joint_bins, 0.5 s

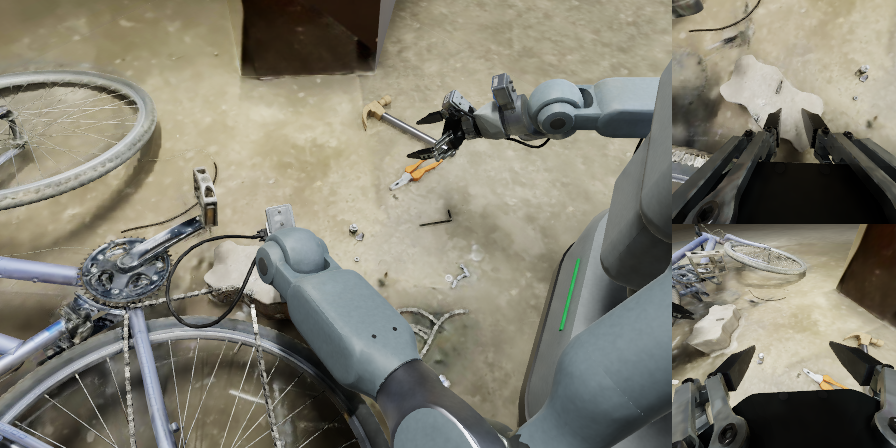R joints -91 67 22 116 21 -25 9, 429 -208 247, 83 12 -55, 14 -99 0, 101. L joints 26 -51 26 -75 -28 42 24, 567 148 161, 35 -34 -87, -75 -66 -5, 27. Camera 247 559 1052, 24 -51 -83, -90 -43 0

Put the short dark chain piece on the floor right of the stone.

128 128 128 128 128 128 128 255 87 102 173 181 136 112 158 65
